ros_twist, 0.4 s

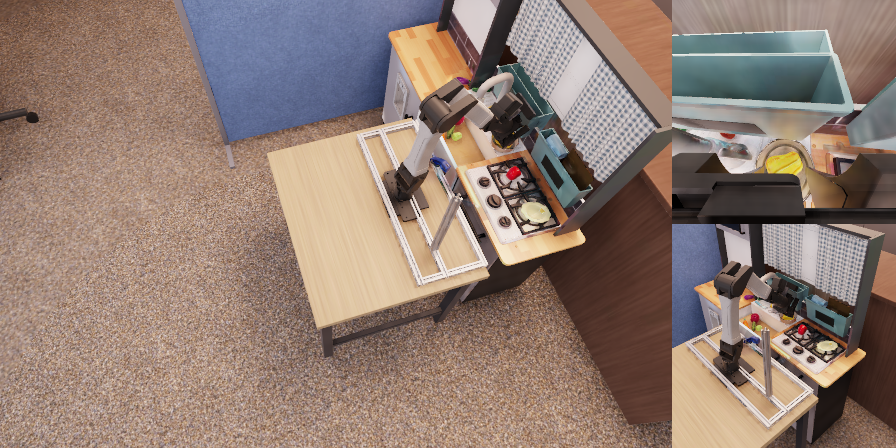R 414 97 184, 76 13 -64, 11 -99 -7, 62. Camera -442 -696 1454, 13 44 -89, 96 -29 0

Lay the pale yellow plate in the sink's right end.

twist: {linear: {x: -0.055, y: -0.071, z: 0.064}, angular: {x: -0.33, y: 0.07, z: 0.19}}
gripper: {position: 0.063}
